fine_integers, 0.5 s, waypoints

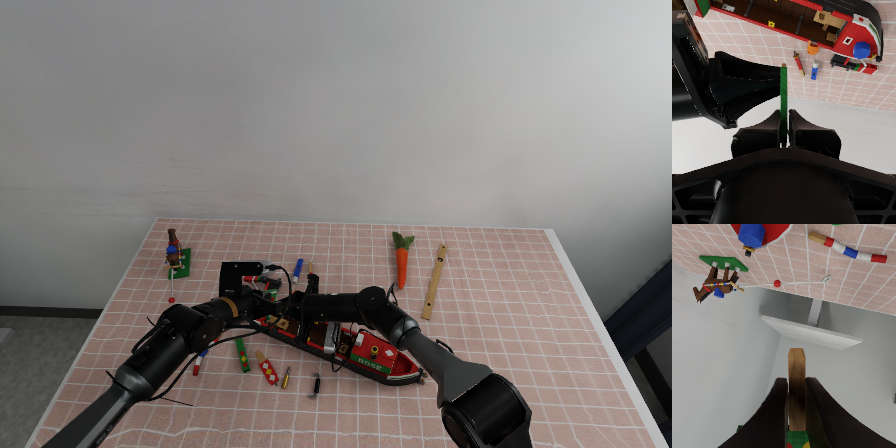R 372 99 206, 23 88 -41, -96 13 -26, 8. L 363 125 259, 67 -31 -67, 20 95 -24, 6. Camera -43 -37 890, 70 2 -71, 3 -100 0
37207,9937,20622,-14795,14296,6474,844,36302,12492,25884,1145,23376,-3900,572

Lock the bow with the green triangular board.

36663,8119,21422,-14831,14253,6566,2044,36302,12492,25884,1035,23345,-3904,0
